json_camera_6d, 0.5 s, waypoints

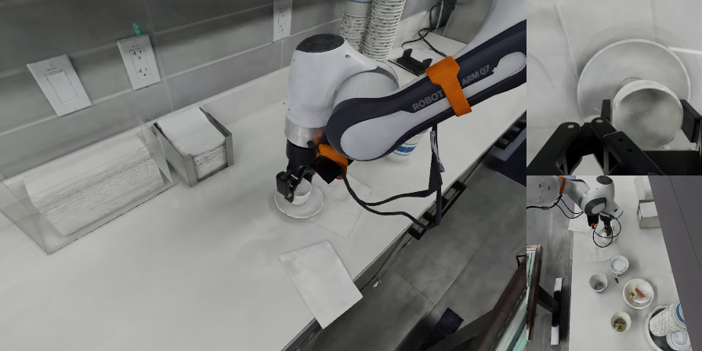R 83 34 680, -1 68 73, -68 53 -50, 64. Camera 574, 1 -68 -73
{"arm": {"position": [0.083, 0.034, 0.680], "rotation": [0.729, 0.506, -0.462, -0.685, 0.530, -0.501], "gripper": 0.064}}

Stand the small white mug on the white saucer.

{"arm": {"position": [0.082, 0.040, 0.684], "rotation": [0.723, 0.508, -0.468, -0.691, 0.523, -0.499], "gripper": 0.023}}
